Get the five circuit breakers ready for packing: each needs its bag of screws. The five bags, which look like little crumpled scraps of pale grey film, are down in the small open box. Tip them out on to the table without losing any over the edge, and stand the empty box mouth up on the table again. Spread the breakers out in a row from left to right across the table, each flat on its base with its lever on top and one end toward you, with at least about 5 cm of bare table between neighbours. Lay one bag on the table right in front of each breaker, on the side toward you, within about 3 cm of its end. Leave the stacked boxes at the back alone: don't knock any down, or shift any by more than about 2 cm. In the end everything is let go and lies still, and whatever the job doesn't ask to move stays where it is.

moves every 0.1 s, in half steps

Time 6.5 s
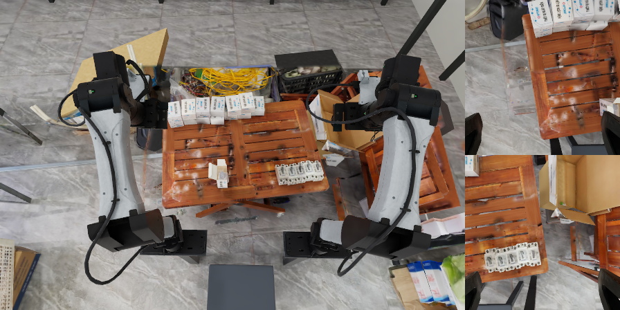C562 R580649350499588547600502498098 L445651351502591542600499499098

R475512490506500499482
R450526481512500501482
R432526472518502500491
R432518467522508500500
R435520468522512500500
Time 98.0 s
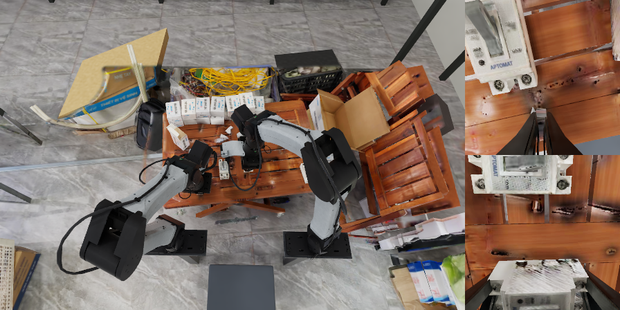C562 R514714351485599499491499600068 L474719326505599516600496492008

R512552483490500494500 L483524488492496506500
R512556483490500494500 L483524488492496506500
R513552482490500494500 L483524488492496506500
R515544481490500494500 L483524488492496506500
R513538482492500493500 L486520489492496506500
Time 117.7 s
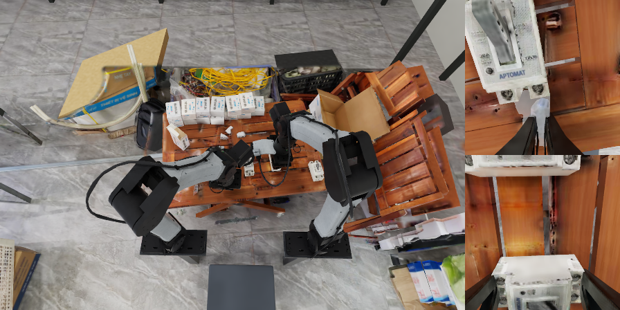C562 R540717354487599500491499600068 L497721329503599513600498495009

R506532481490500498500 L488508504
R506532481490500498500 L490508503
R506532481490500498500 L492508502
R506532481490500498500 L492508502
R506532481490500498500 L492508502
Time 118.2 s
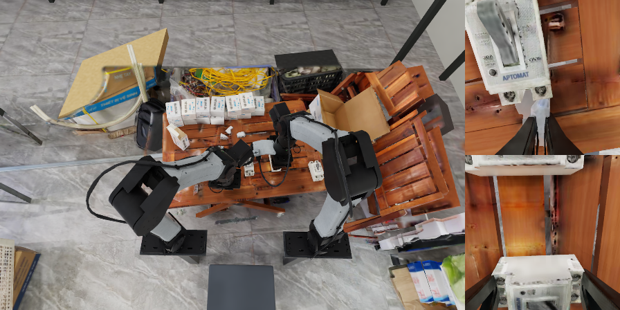C562 R540718354487599499491500600068 L497721330503599513600498495009

R506528481490500498500 L492506502
R507526483490500498500 L494506501
R505526484490500498500 L494504501
R505526484490500498500 L496504500
R505526484492500497500 L496504500
R505526484490500498500 L496504500
R507526483490500498500 L496504500
R505526484490500498500 L496504500
R505526484490500498500 L497504499
R505526484490500498500 L496502497
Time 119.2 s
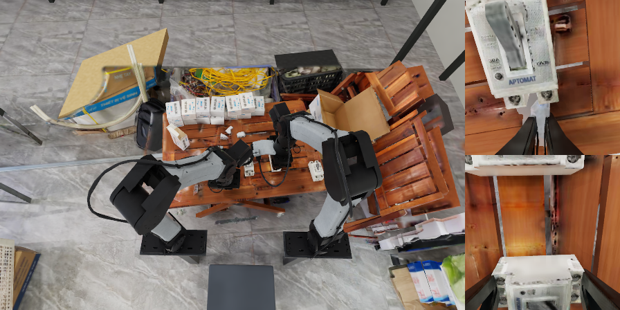C562 R540718354487599499491500600068 L496722330501599513600499496009

R505526484492500497500
R505526484490500498500
R507526483490500498500
R505526484490500498500
R505528484490500498500
R505528484490500498500
R505528484490500498500
R505528484490500498500
R505528484490500498500
R505528484490500498500
R505528484490500498500
R507528483490500498500
R505528484490500498500
R505528484490500498500
R505530484490500498500
R507530483490500498500
R507530483490500498500
R507530483490500498500
R504530482490500498500
R507530483490500498500
R507532483490500498500
R505530484490500498500
R504530482490500498500
R505530484490500498500
R507514483490500498500
R507498483490500498500
R505500484492500497531 L500500500500500500515
R504500489493500499531 L500500500500500500515
R501500497498500501517 L500500500500500500509
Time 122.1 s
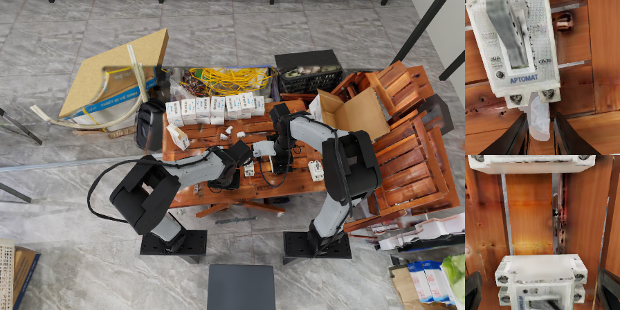C562 R540718352488599497491502600097 L496722330501599513600499496023

hold
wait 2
R498488505
R495478512
R492458520
R489446528
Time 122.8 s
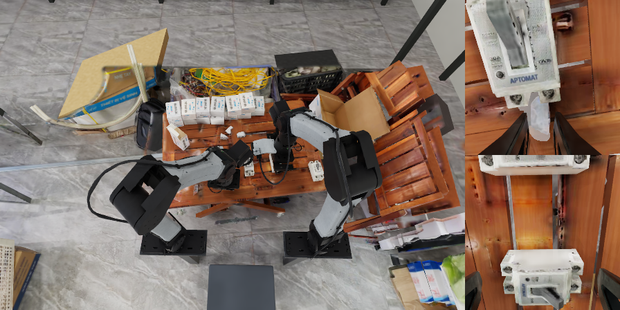C562 R540714352488599495491504600097 L496722330501599513600499496023

R493430522
R494418519
R495428516506500504500
R521436510509498504500 L503490501
R548442498507496505500 L504478503
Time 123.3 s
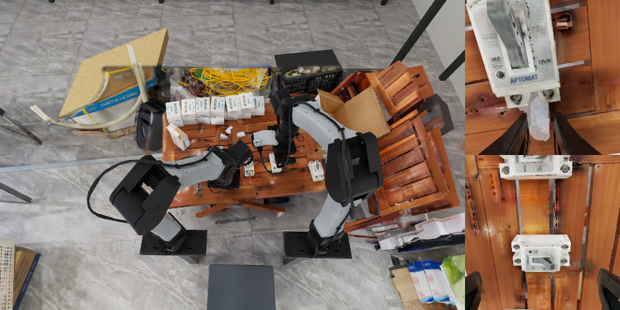C562 R541703352489599492491507599097 L496722329501599512600500496023

R545450500509496504500 L504476504
R554464500510494506500 L513464512
R563476493507492505500 L515450517504500496500
R577484484504490504500 L518444518506500495500
R580492473502488504500 L519430520508500494500
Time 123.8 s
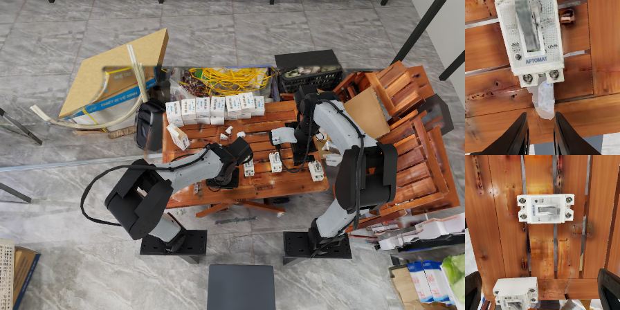C562 R555698352488599495492504600097 L495716328499599511600501496023

R580496468502486504500 L518418518506502495500
R576496468502486504500 L519412520508502494500
R578498467503486505500 L521420537510504493515
R579500469503486505500 L519432551510506493515
R568502470502486504500 L515446555509508495508
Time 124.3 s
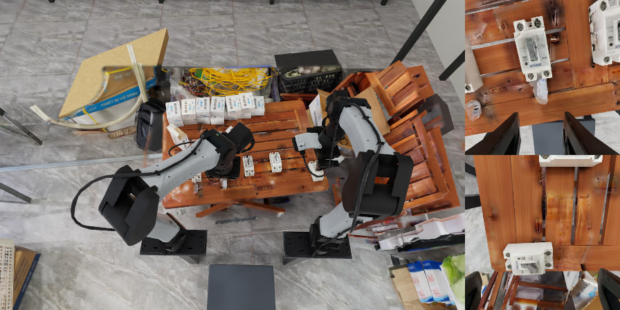C562 R572699347487599495489504599097 L496702333502599515600499495037

R542526477502486504500 L514468567508510498500
R522548482502486504500 L514488580506514499500
R513562487502490504500 L511500588505514502500
R508542489499494503500 L517500597508518498500
R504524489497496504500 L520498597508518498500
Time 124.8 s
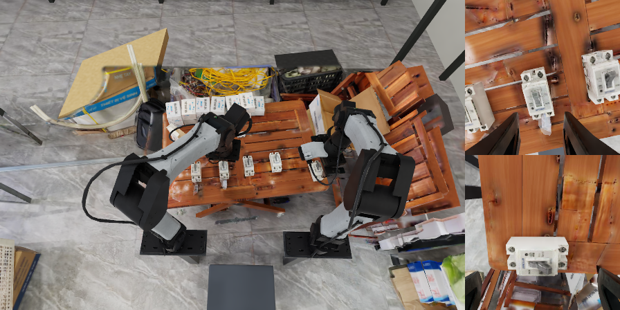C562 R576706345487599494484503599097 L496700348503598520599499489037

R504512494 L520500597507520496500
R504512494 L520502597507520496500
R502510495 L522502596507520496500
R502510495 L523502594506520495500
R503510496 L524504596506520495500
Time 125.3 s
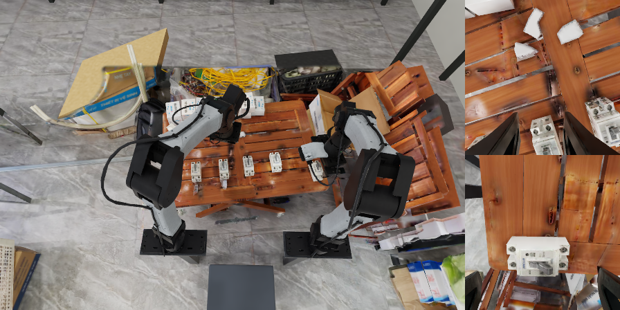C562 R577706345487599494483503599097 L497700367505597525598500481037

R502510495 L522504596506518495500
R502510495 L525506597506518495500
R502510495 L524518596505520493500
R503510496 L523526589505518493500
R502510495 L520530571504516494500
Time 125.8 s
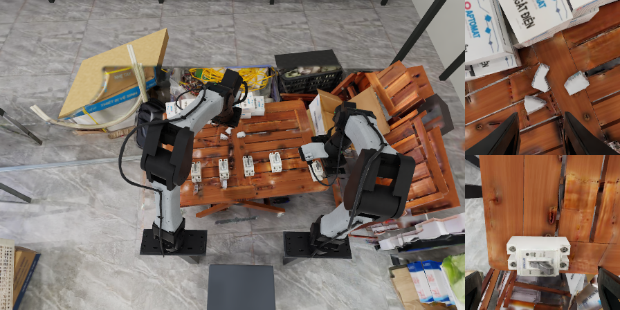C562 R577707344487599494483503599097 L498703384508595529596500473037

R500508496 L520538544502514495500
R500508496 L518540527502512495500
R501506497 L517544516500508496500
R499506498 L511554504496506496500
R499506498 L507560496492506497500
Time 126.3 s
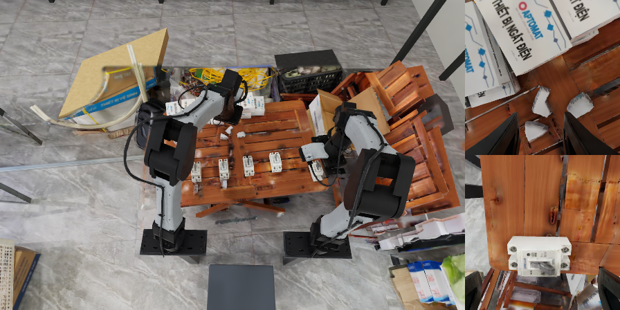C562 R577707344487599494483504599097 L500707390511593534595500468037

R499506498 L504556496490504498500
R499506498 L505550497490504498500
R499506498 L505548497492504497500
R501506497 L505550497492504497500
R501504497 L504550496492504497500
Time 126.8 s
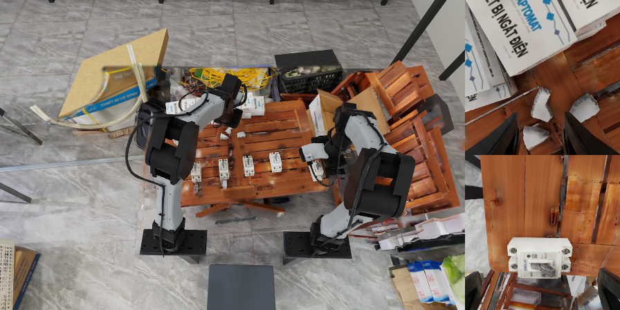C562 R577707344486599494483504599097 L499711390511593534594501467037

L505544497492502497500
L506538495492502497500
L507532496492502497500
L507532496492502497500
L507530496492502497500
L507530496492502497500
L507530496492502497500
L507530496492502497500
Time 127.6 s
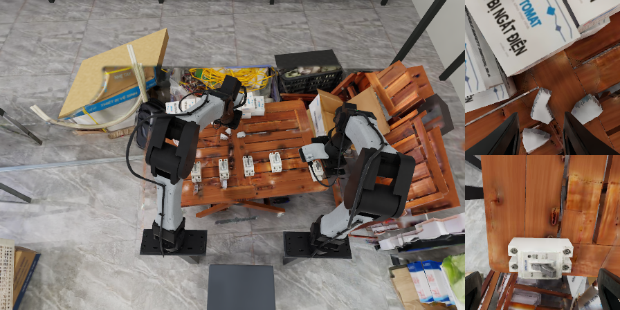C562 R577708344485599494483504598097 L499712389511594534594501467037

L507530496492502497500
L506524499494502496500
L504512500
L504502503
hold
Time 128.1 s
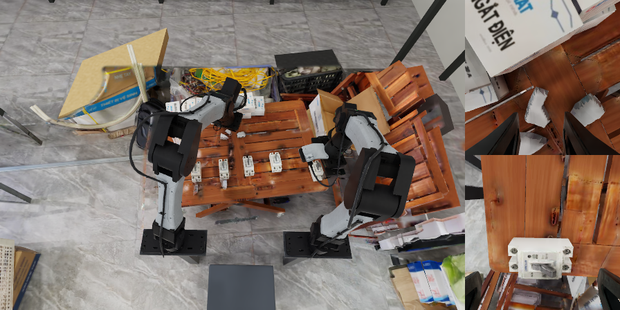C562 R577708344485599494483504598097 L500716389512594530594498466037

hold
hold
R499516498500502500500 L497512504
R500530496500506500500 L496524504
R498538492498506501500 L491534500
R498540492498506501500 L491540496
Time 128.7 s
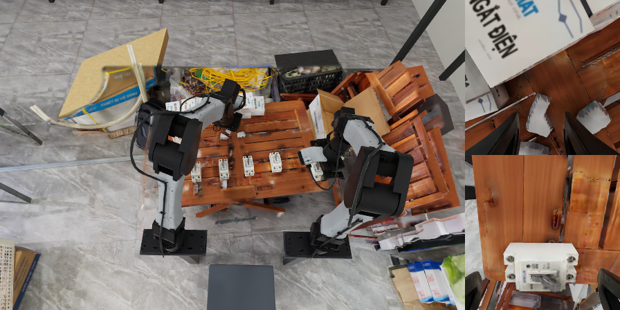C562 R577713344485599495483503599097 L500718390513594532594498466037

R498536496498506501500 L493536495
R499534498497506499500 L496530496
R500528500 L497524495
R501524502 L498520496
R501518502 L498518496
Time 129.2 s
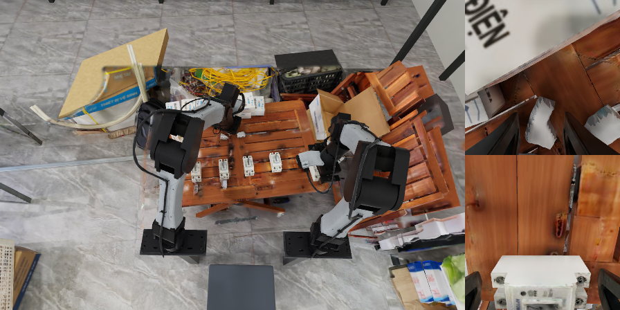C562 R577720344485599495484503599097 L499723390513594531594498466037

R501516502 L498516496
R500508500498504501495 L497512495496500502495
R500504500498504501495 L497510495498500501495
R500500500500504500490 L498506496498500501490
R499498503500504500490 L498506496498500501490
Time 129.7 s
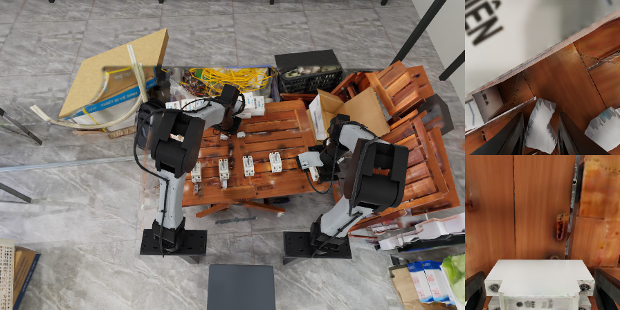C562 R577721344485599494485503599088 L499724390513594531594498466028

R499498503500504500490 L497506495498500501490
R499498503500504500490 L498506496498500501490
R501498502500504500490 L497506495498500501490
R499498503500504500490 L497506495498500501490
R499498503500502500490 L497506495498500501491
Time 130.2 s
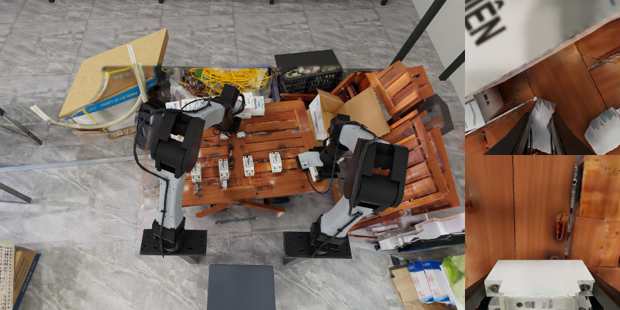C562 R577721344485599494485504599070 L499724390513594531594498466018

R501498502500502500490 L497506495498500501491
R501498502499502498490 L499506494498500501495
R501498502499502498495 L499506494498500501495
R501498502500502500495 L499506494498500501495
R500496504500502500495 L499476494496500502505
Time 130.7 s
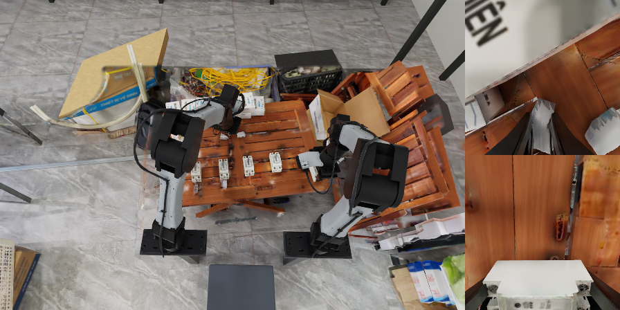C562 R577721344485599494485504599068 L499724390513594531594498466017

R500492504499502498505 L499446494
R501488506 L500416500
R501486511 L508388507507498496500
R502480513 L515362517515498495500
R503478514 L520358521519496493500
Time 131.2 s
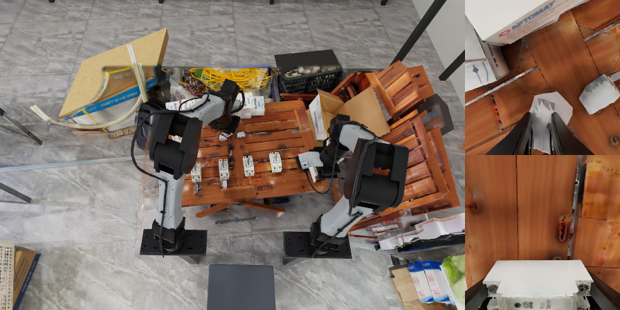C562 R577721343485599493485505599068 L497719384509597520594499466017

R500470518 L527368500519494493500
R497462517 L529384474514490493500
R497464517505502497500 L531408473511490495500
R496460518508502498500 L532424461512488496500
R493450517510502497500 L529442447508486498500
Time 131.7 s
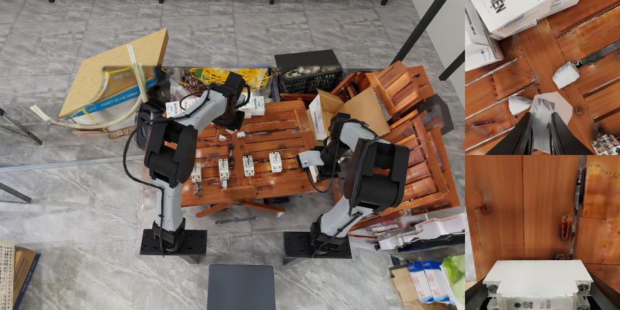C562 R577719342484598490487508599068 L501705379510597522595497469017

R491444518510502497500 L530450431506484499500
R487444527512500496500 L528456423504484500500
R480452532512500496500 L526462419504482500500
R476456532512500496500 L525464420503480501500
R475462535510502497500 L525464420502480499500
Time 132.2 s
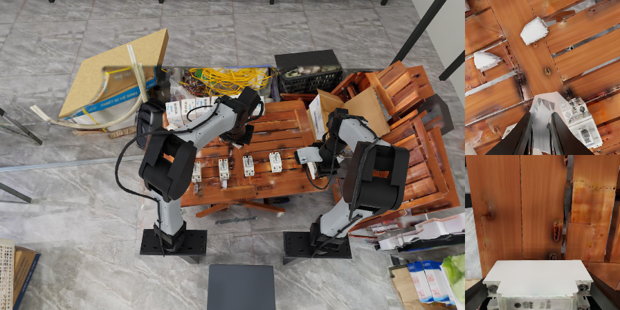C562 R574714344485598491487507599068 L508703362507598519597498474017

R472468539510504497500 L524464423504478498500
R470472542510504497500 L524466423504478498500
R467478541506504499500 L523466421504478498500
R468484543506506499500 L525468420504478498500
R468488543504506500500 L523468421504478498500
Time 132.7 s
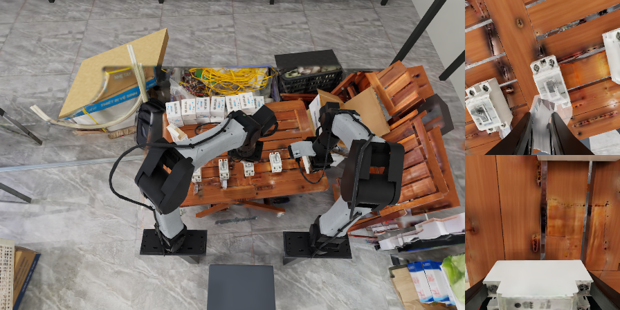C562 R569713349485599492489506599068 L514702344504599515598499481017

R467492541504506500500 L524476423504478498500
R470496542506504499500 L522482424504478498500
R474496538507504501500 L518484437504478498500
R481504530507502501500 L511508461504480498500
R486510525507502501500 L507534478505480497500
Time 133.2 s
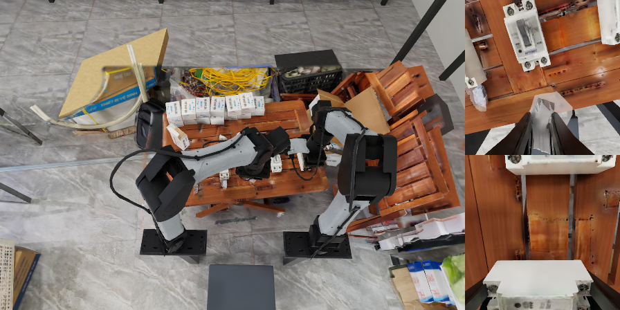C562 R566716353485599493491505599068 L518705331501599512599500490017

R488506520 L502526490506484499500
R487506509 L500530500504490500500
R487506505 L502536513504492500500
R488508504 L497544513504494503500
R488508499 L494542510503494505500
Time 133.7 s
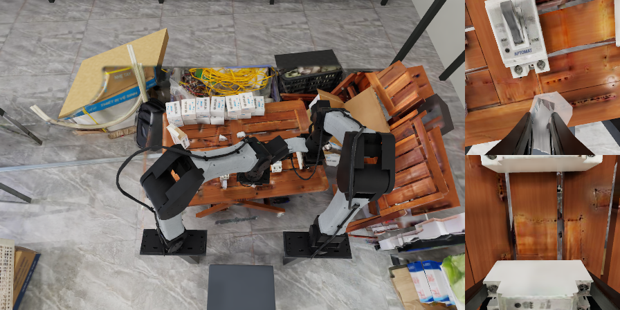C562 R566718355485599495492504600068 L519714330502599512600499493017

R488506499 L495528512504494503500
R488506499 L495520512504494503500
R488506499 L494516510504494503500
R488508499 L496516509504496503500
R488506499 L496514509505496502500
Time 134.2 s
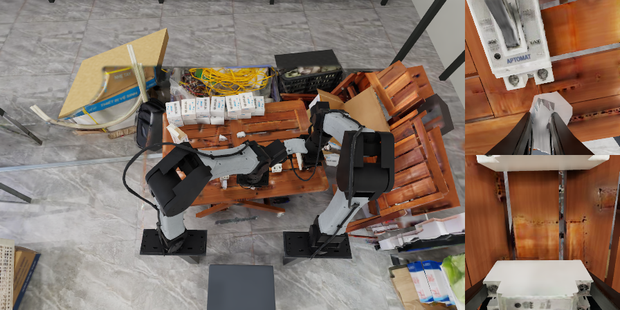C562 R566719354485599495492504600068 L519720331501599512600499494017

R488506499 L496514509505496502500
R488506499 L494512510504496503500
R488504499 L494510510504496503500
R488502499 L496504511505496502500
R489500501 L497500508
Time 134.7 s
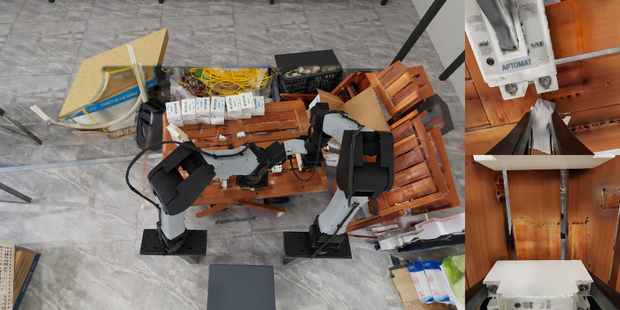C562 R566720354485599495492504600068 L519723331501599512600499494017

R489500501 L497496508
R491500500 L497496508
R492500502 L497496508
R492500502 L497496508
R491500500 L497496508
R494498501 L497496508
R494498501 L497496508
R494498501 L497496508
R494498501 L498496505
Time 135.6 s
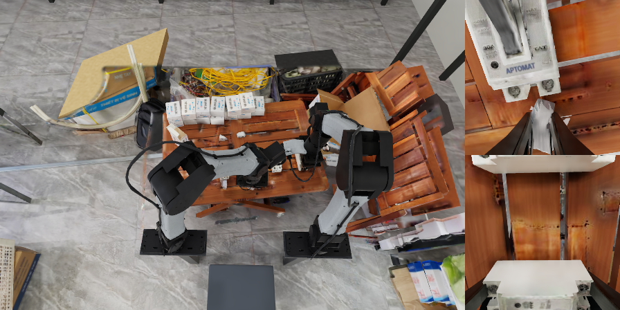C562 R565720354485599495492504600068 L518723332501599513600500495017

R494498501 L500496504
R494498501 L501498502
R496498500
hold
hold
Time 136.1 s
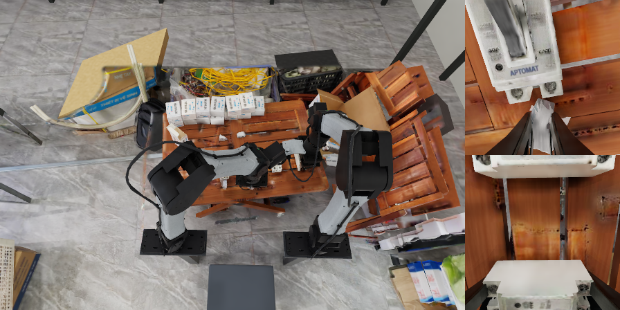C562 R564720354485599495491504600068 L518723332500599514600500495017

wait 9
R501502502
R500506500
R500506500500500500531 L501498502499500498515
R500506500500500500531 L501498502499500498515
R499504498500500500517 L503498501499500498509
R499504498
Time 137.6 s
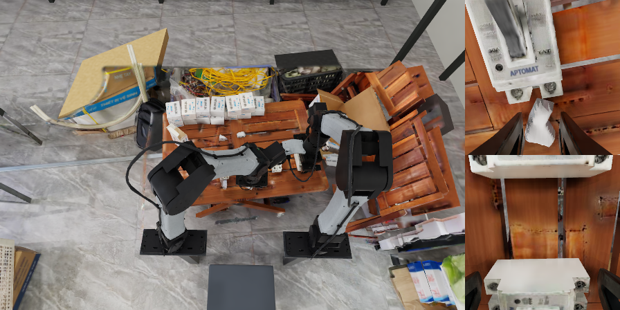C562 R564721355485599495491503600097 L518723332500599514600500496031

R501504497
R502504499
R501492506 L503484501
R500480513 L504470503
R500460522 L506446504
R499444530 L513420509
R500418527 L518388513504506491500
R500398522 L517364516506512490500
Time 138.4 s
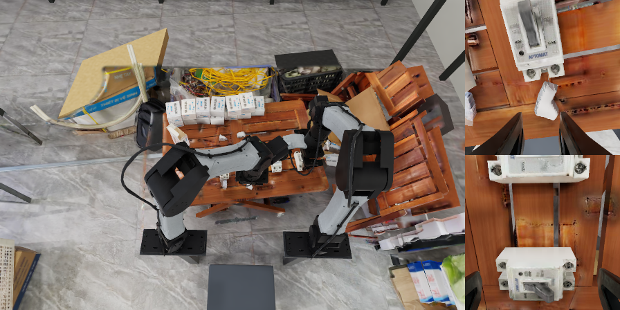C562 R564712355485598491491508599097 L517712331496599511600504495031

R510390524510508502500 L509382531505524488507
R518388527515514504500 L500412545505536488507
R517420520515514504500 L495450534501532493500
R533436517515524508500 L487470536498542496500
R548440511513534512500 L485476546500550496500
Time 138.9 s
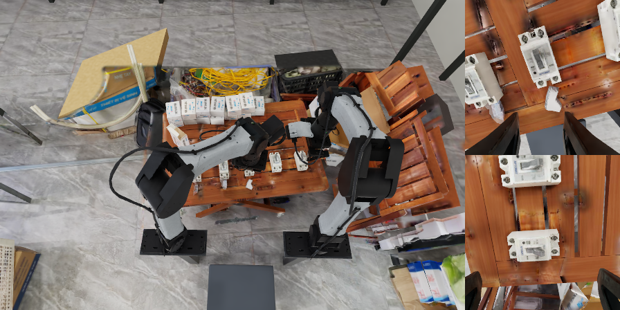C562 R566698357481598495499505600097 L515702339501599512598502480037

R557432511516544514500 L477480561500558496500
R556424514519546515500 L476482564498566496500
R555422510517546516500 L482486565498570496500
R556424512515546517500 L484494566498572496500
R556426512515546517500 L482500563496572497500
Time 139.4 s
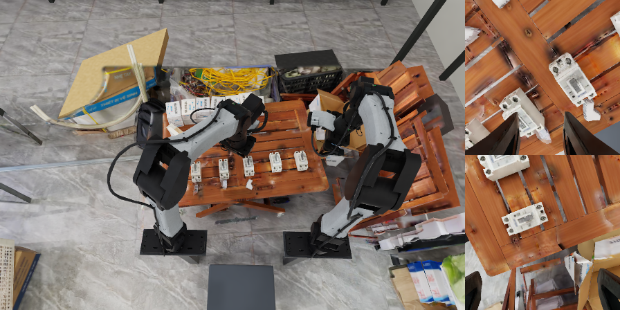C562 R577688357472596507528501596097 L505700352504599510587501450037

R555426510517546516500 L482498563496572497500
R554424509517546516500 L482496565498572496500
R553422507517546516500 L481496564498572496500
R555424508517548516500 L480498562496572497500
R555424506517548516500 L480498562496572497500
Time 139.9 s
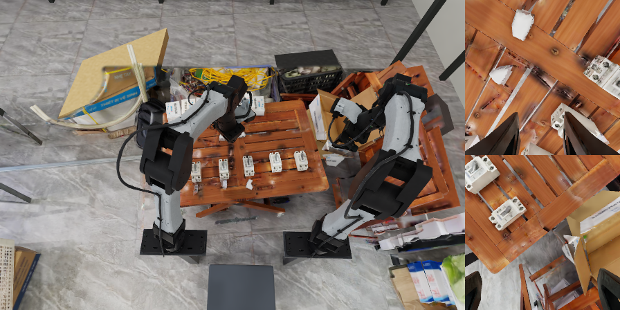C562 R587679358467592523556499583097 L497700366507600506563500422037

R556424505517548516500 L481500564497572495500
R555422503517546516500 L481500564497572495500
R555422503515546517500 L483510560499570494500
R553424502514546515500 L487520554499566494500
R538442503513534512500 L496518531499550494500
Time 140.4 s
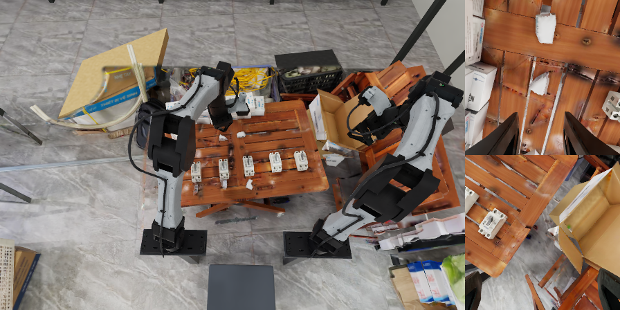C562 R598668359467586539577501563097 L490703380508600502531499405037

R528456502509526509500 L504526516497538495500
R522464500508520507500 L510530506498530492500
R525464501507518505500 L511536504496524493500
R522466500507516505500 L509538500496520493500
R521470501506514504500 L504542491493516495500
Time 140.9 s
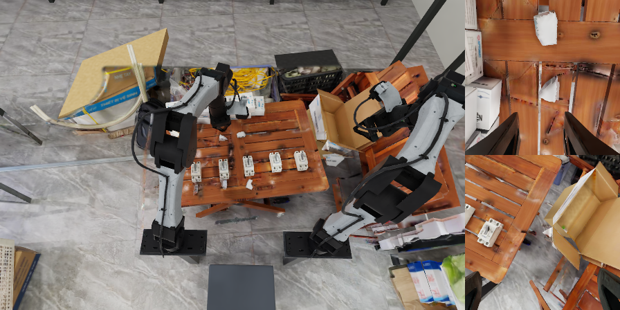C562 R600664359468584544583503555097 L490707382508600502517501402037

R518476500506514504500 L504540489491512496500
R518478500504512503500 L504536489491510496500
R519476497504512503500 L504536491491510496500
R520476499505510502500 L504536489491510496500
R520478499505510502500 L504536489493510495500
